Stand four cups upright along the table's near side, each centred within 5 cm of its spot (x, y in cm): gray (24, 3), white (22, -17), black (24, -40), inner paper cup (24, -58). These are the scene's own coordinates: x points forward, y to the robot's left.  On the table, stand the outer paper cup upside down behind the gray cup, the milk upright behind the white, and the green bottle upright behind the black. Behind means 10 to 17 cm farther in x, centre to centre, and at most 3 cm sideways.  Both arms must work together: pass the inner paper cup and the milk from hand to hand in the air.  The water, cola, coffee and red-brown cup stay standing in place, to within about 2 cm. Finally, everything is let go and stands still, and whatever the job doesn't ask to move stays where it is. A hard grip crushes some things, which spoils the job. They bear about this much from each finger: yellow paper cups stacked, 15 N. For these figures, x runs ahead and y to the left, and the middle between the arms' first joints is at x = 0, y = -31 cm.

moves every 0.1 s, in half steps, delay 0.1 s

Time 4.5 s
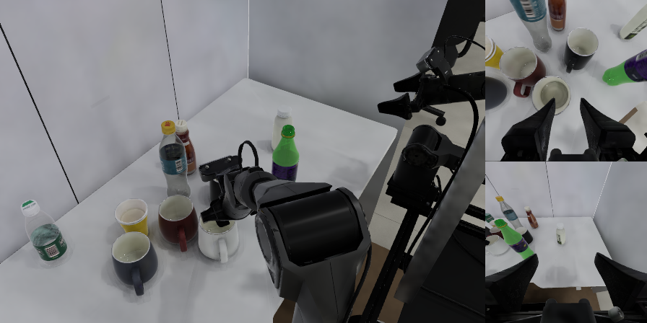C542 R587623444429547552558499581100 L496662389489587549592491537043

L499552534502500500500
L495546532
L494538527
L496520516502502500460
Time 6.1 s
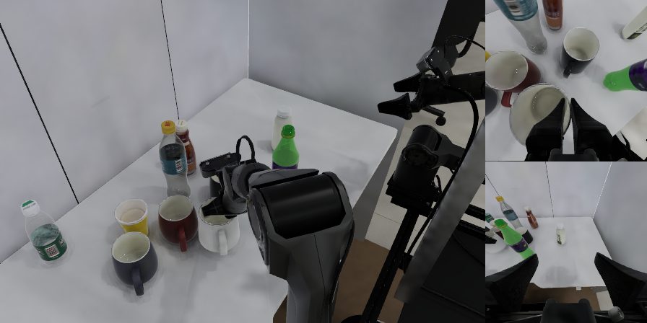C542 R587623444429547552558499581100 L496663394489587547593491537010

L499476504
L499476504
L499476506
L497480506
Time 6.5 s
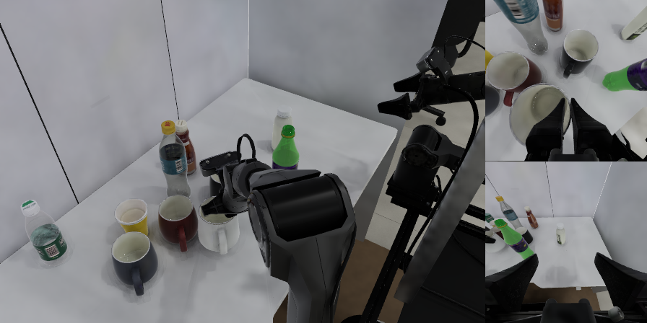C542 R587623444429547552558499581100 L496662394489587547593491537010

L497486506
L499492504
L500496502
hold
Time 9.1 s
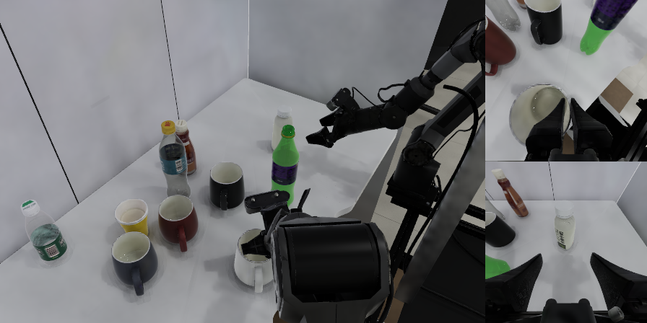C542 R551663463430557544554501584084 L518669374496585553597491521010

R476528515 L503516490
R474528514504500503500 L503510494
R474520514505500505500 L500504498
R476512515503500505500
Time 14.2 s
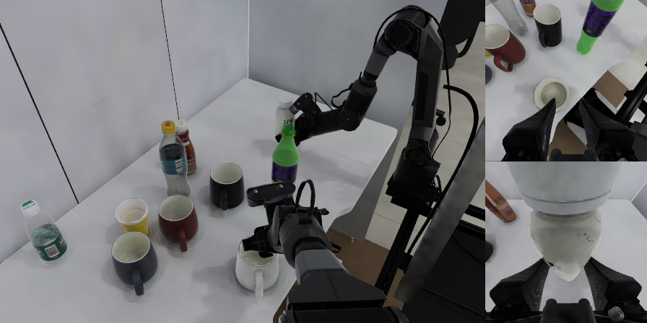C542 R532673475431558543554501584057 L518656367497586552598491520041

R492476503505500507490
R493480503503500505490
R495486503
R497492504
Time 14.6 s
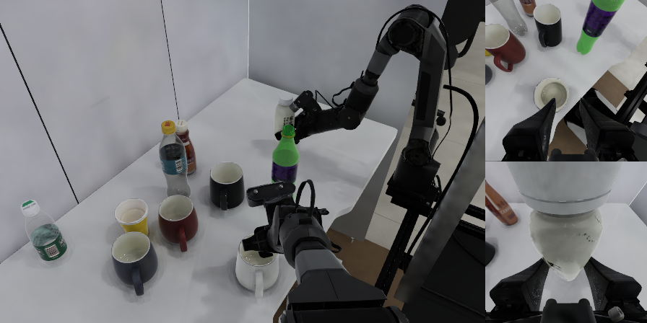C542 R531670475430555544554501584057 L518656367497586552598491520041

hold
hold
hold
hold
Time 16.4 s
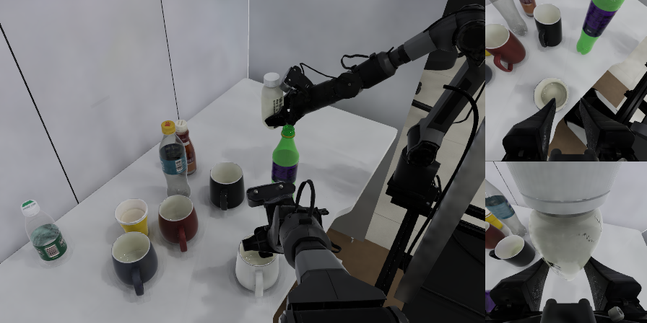C542 R520644458425560527530495595057 L518656366497586552598491520041

R472448439494460489490
R473450437491458491490
R472452431489456492490
R472452429489456494490
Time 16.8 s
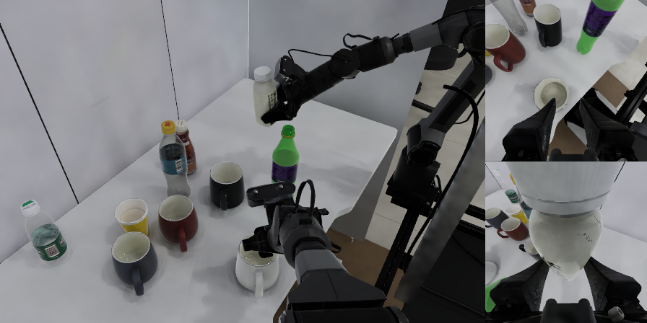C542 R515634448424564507507498600057 L518656366497586552598491520041

R476458426489454494490
R477468422488452496490
R481478419488450496490 L500480502506504501500
R484484415488450496490 L499460504512508502500
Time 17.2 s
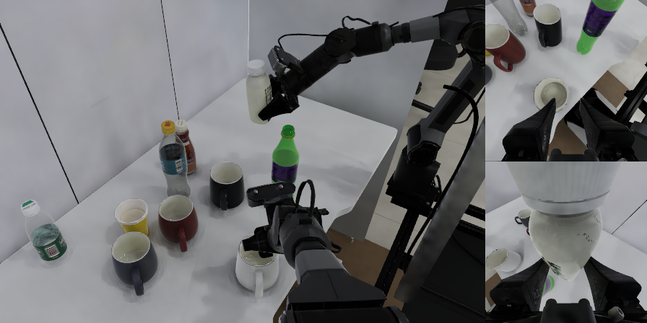C542 R511626437425564485482502598057 L518656366497585552598491520041

R489488411490450499490 L499438506520514503500
R493490408490450499490 L499422510526518504500
R500496405492450501490 L498412514528520504514
R504500404492448501490 L498408514530520504514
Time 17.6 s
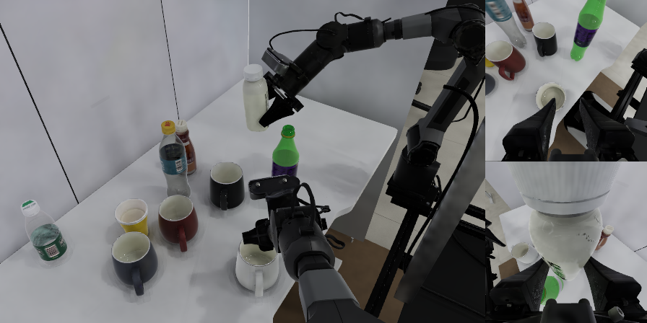C542 R509623424431562464457504590057 L519646367502579562599490509048

R510504404492450501490 L498408514529518506520
R514506403492450501490 L498408514529518506514
R520510404493450503490 L498408514531518507520
R526512405493452503490 L500408514531518507514
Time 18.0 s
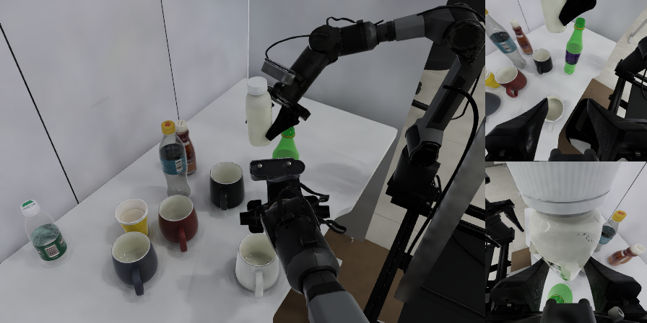C542 R510623410440560447435502576057 L519632369508568573600491498075

R532516408493454503490 L502406514533518507507
R535520412492456501490 L500410512531516507500
R528520435492468497490 L499432510523510505500
R528522443493472495490 L501440508521510505500
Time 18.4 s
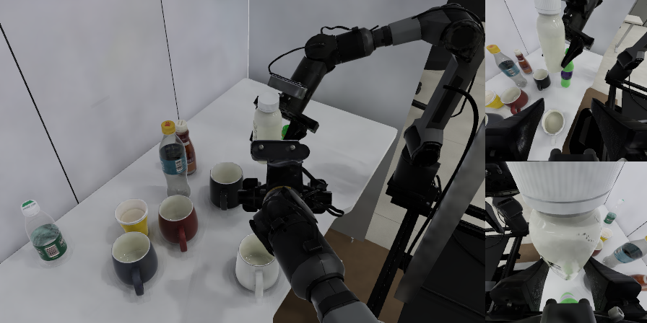C542 R514624398450557435420498560057 L520620371514556582599494487081

R530520448493476495490 L499444508520508505500
R531522450493476495490 L499446508520508505500
R529520454493478495490 L499450508518508505500
R526518459493480495490 L497458506516506504500
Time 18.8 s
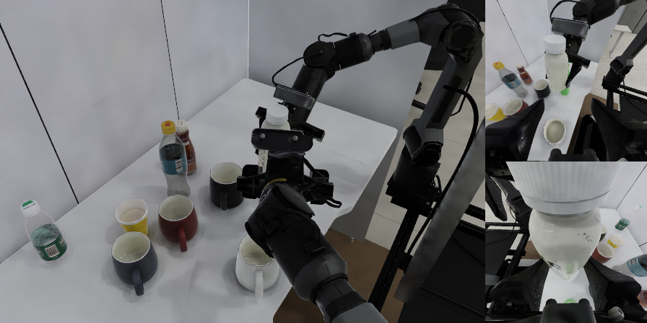C542 R517626392456557430414496551057 L520613372517548586598497483081

R523516465493484493490 L497462504514506504500
R523516469493486493490 L497466504512504504500
R524516471493486493490 L499468504510504503500
R524516473493486493490 L497470504510504501500
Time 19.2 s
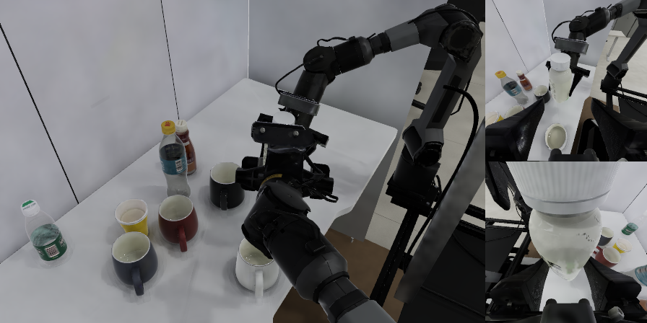C542 R518627388459556428412495546057 L520609372519544588598499480081

R522516473493486491490 L497470504510504501500
R520514475493488491490 L497474504510502503500
R517512480493492491490 L497480504506502503500
R516510484493494491490 L495484503
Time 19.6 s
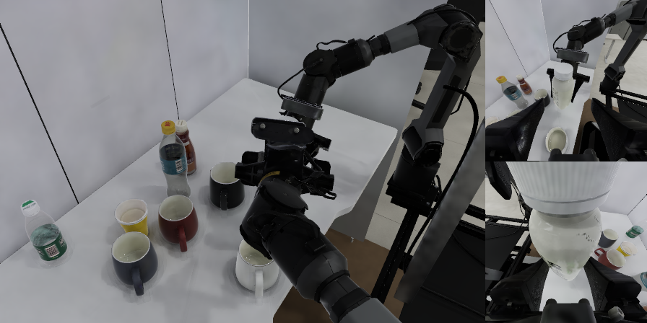C542 R520628386461556427410494543057 L520607372520541589598500478081

R514510486493494491490 L495486503
R512508488493494491490 L495486503
R512508488493494491490 L497488504
R512508488491494491490 L498490502
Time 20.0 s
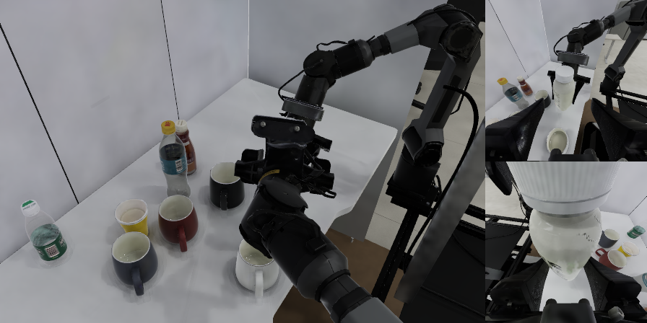C542 R520628386462557427410495542057 L520606372520540589598501478081

R512506490493496493490 L498494502
R507504493495498495490
R505502497
hold
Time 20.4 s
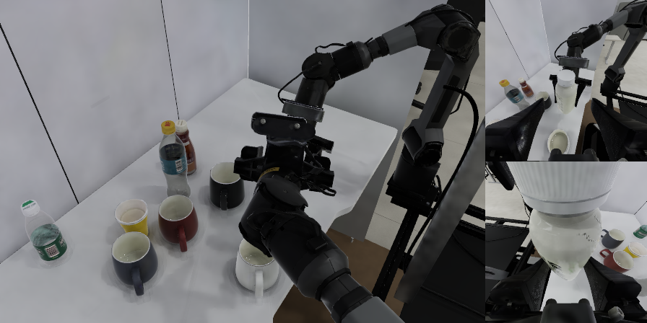C542 R521629385465555424409499541057 L520605372520540590598501478081

hold
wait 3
L501508518502500500500
L503514537504500503500
L505518549
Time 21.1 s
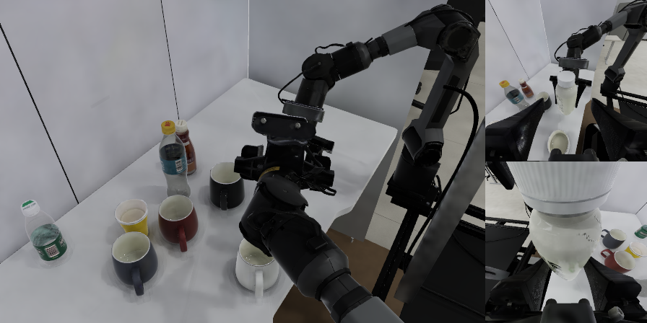C542 R522629385465555424409499541057 L521604374520538590597502477081

L503524551
L502526543500498500500
L501524535
L501522524
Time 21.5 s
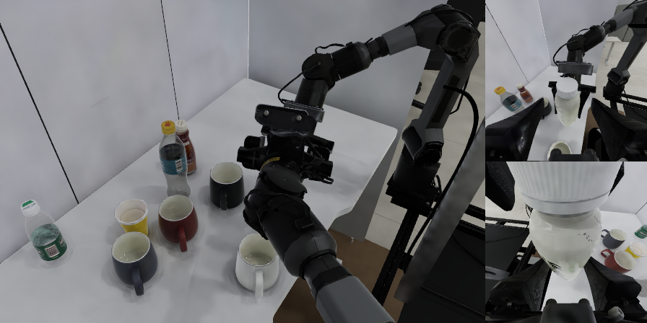C542 R522629385465555424409499541057 L521606381520536591597504477081

L501522520
L503522519
L503522519
L501522518
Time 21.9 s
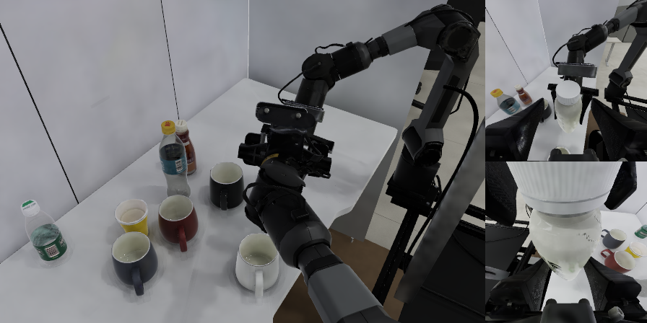C542 R522629385465555424409499541057 L522608385520536591597503477081

L501522518
L502518514
L501514508498498502465
L499514504498498502465
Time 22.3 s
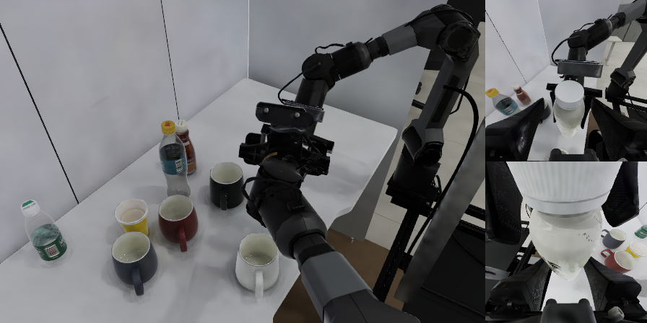C542 R522629385465555424409499541057 L522610387520537591597503477068

L499512504498500502479
L498512502498498502494
L498512502498498502494
L498512502498498502494
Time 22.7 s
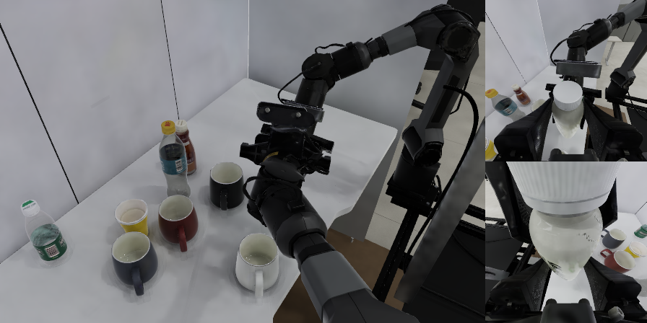C542 R521629385465555424409499541057 L523610387520537591597503477053

L496510501498498500504
L496510501
L498508502
L498506500
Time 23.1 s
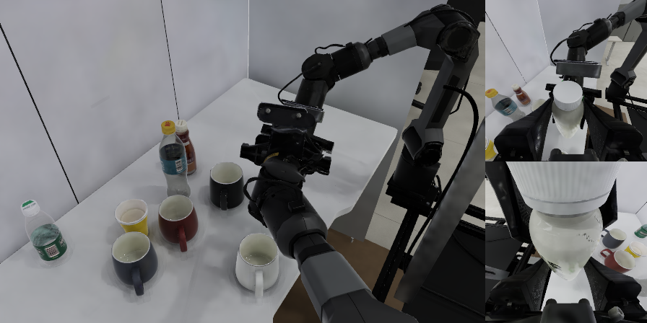C542 R521629385465555424409499541057 L523610387520537591597503477053

L498504500
hold
hold
R500498500500500500527
R500496500500500500527
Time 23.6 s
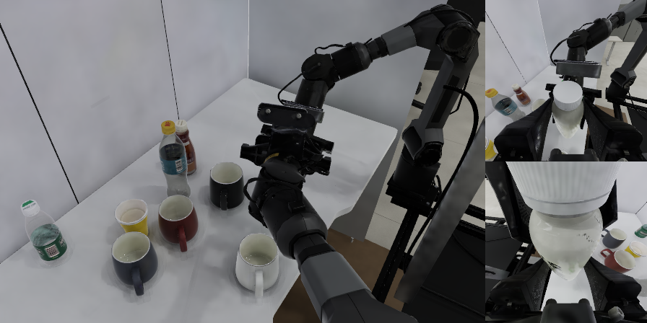C542 R521629385465555424409499541065 L522611387520538590597503478053

R506488515500500500518
R513482534 L502478500506502501500
R523474552 L489486505504494501500
R527470567506502499500 L476500511500486500500
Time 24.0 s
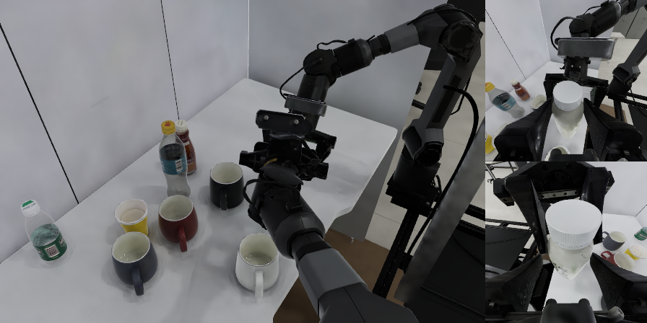C542 R523625387466553422408500540083 L522615387519541589598502478052

R537476568510514497500 L457518516494476499500
R543482567515528496500 L443534518490470497500
R548496561517538496507 L439542517490466497500
R546510559517546494507 L439546515490464497500
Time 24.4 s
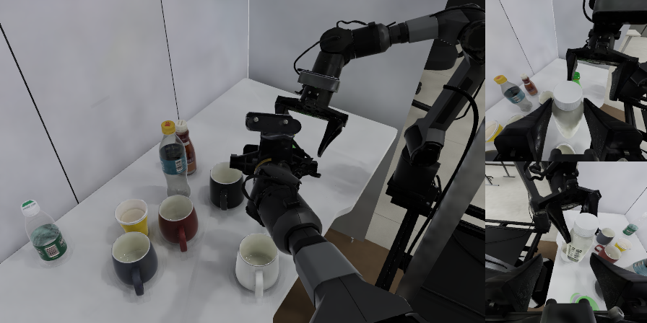C542 R531618396458556428413498549086 L514619390505544589600502493052

R542522557515550496500 L435550513492462497500
R536528556515552496500 L437552513494462497500
R535536554514552498500 L438552509496462499500
R533540551514552498500 L440550508500460500500
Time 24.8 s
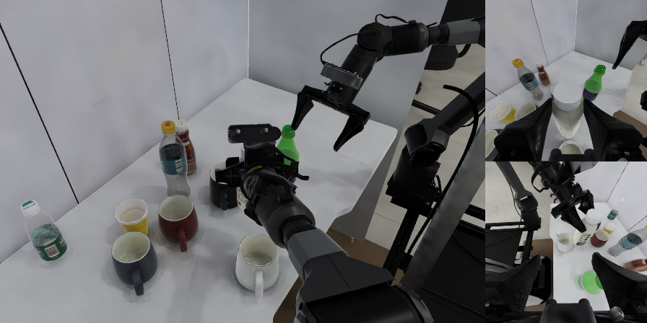C542 R538619402442560445428495569090 L503628392487549586599502514052

R531548549510552501500 L443550506504458499500
R531552551508554503500 L445550506510458499500
R528556555503552508500 L449552503516460502500
R526558558501552510500 L452552499520462503500
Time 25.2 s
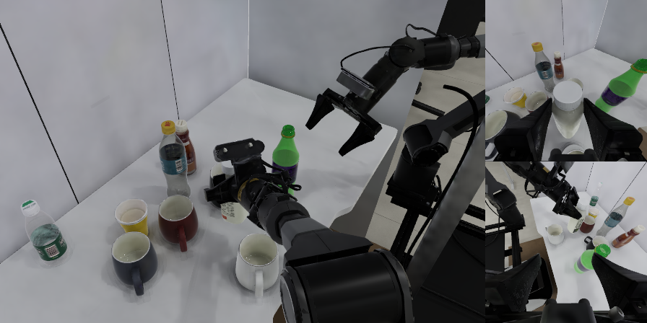C542 R545626408430561464449493586090 L494639392467549581593501537052

R522560560498550516500 L452550493518468503500
R518560559493548517500 L453546489514472504500
R508562556491544523500 L456546485511476506500
R503558551488540525500 L456544482509478505500
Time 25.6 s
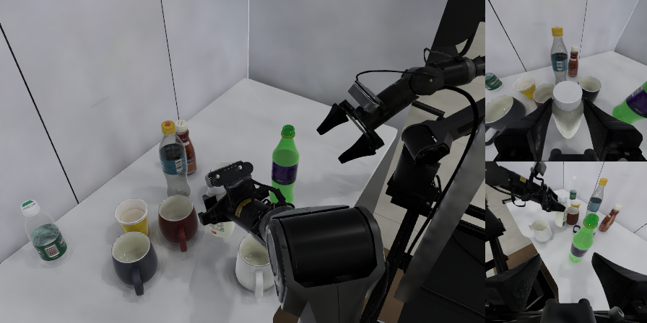C542 R550636415418554480474496597090 L487650390453545576585500553052

R497538538493528521500 L467528487507486505500
R484528528495520520500 L477524491507492505500
R475524521495516518500 L484524496505496505500
R471528520496514516500 L488526496505496505500
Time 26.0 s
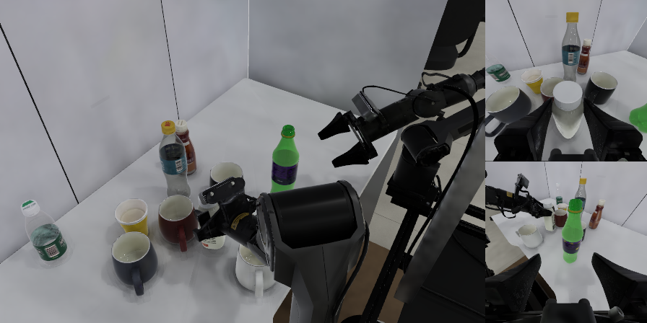C542 R549642419411545489487500599090 L483657388447544573581501559052

R475526519496512512500 L492520497506498503500
R478518511501504510500 L494514499506498503500
R479512505503500507500 L496508499506500503500
R482510501503498505500 L498504500506500503500
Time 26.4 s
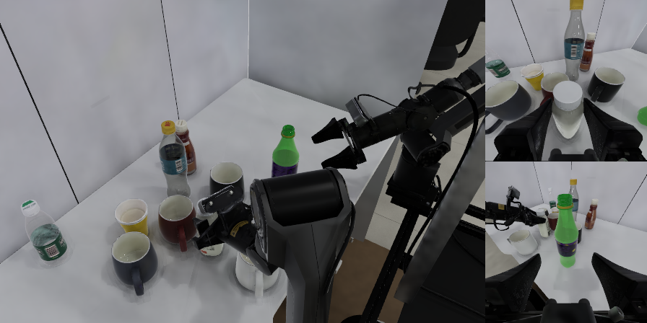C542 R545646421409541492493503600090 L482660387446543572580501560052

R482510499506498503500 L498506498
R484510500 L500510498
R484510500506498503500 L501514496
R486506500 L501514496
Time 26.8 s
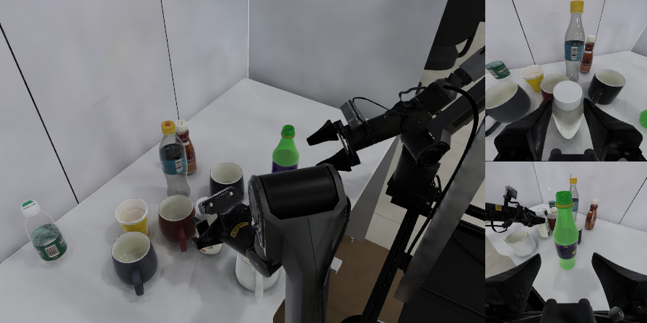C542 R542648421409541493493503600090 L481661388445540573580500560052

R490502499 L503514494
R494500499 L503514492
R496500499504496503500 L503514492
L503514492
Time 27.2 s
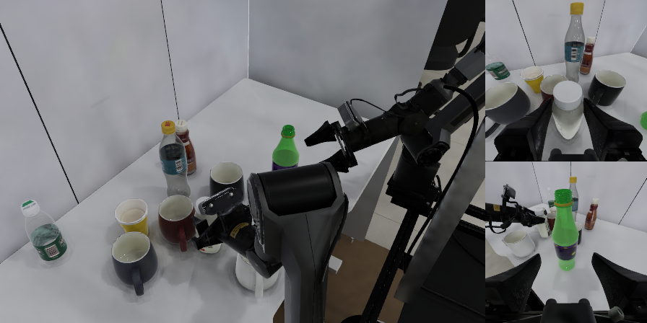C542 R542648421409541493493503600090 L481661388445539573580500560052

L503514492
L503514492
L503512494
L503512494
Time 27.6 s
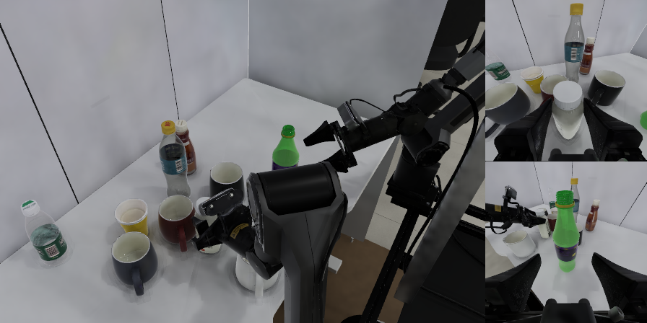C542 R541648421409540492492501600090 L481661388445539574580500560052

L503512494
L503510494
L503510496
L501510496
